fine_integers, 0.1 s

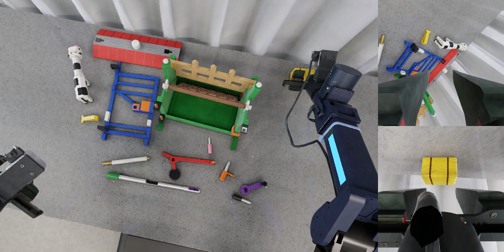R 679 -314 64, 73 3 -68, -6 100 -2, 52. L 289 316 258, 64 13 -76, 51 66 55, 34. Camera 311 -16 768, 21 3 -98, 18 -98 1
67945,-31416,6400,-783,23164,21,5160,28892,31577,25764,9691,23054,5249,3364

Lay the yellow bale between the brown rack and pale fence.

67826,-31672,5797,-967,23241,190,5252,28910,31576,25762,9689,23049,5240,3364
